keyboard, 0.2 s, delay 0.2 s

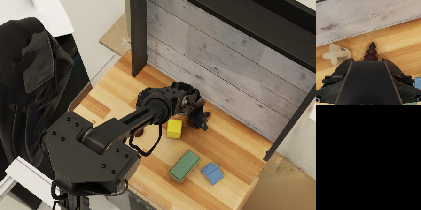R 70 803 358, 28 93 23, 62 1 -79, 45. Camera 853, 0 90 43, 100 0 0

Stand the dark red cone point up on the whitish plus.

> f6
